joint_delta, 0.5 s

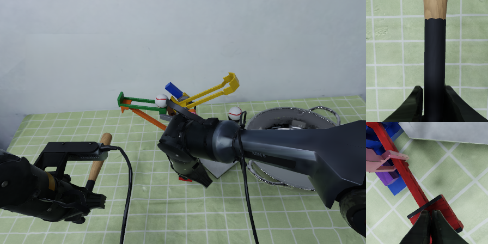R joints 52 121 -90 -19 53 108, 328 34 66, 32 2 -95, -67 -70 -24, 0. L joints -22 62 -41 5 57 -23, 202 232 148, 26 0 -96, -4 -100 -1, 15. Camera 13 14 547, 71 4 -70, 0 -100 -7

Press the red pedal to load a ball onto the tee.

R492474461512553479500 L500500500500500500485
